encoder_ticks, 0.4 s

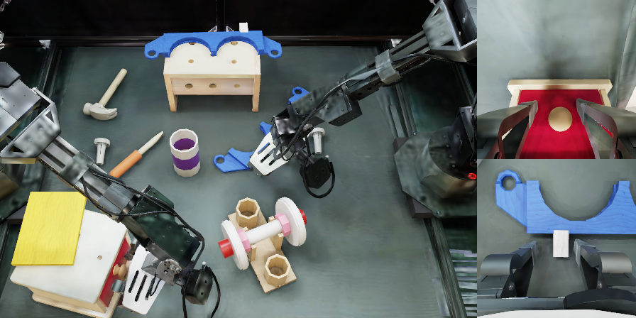R joints -2 11 35 -18 33 -122, 44 -95 20, 17 20 -96, 72 -70 -1, 41. L joints -30 35 -6 -8 93 -13, -206 174 45, 15 53 -84, -96 28 0, 47. Camera -500 -11 857, 55 -3 -84, -2 -100 2
2031,2172,2441,1845,2424,663,41,1703,2448,1983,1959,3103,1897,47

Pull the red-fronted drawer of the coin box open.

2025,2171,2444,1844,2425,664,42,1701,2426,1990,1957,3099,1890,48
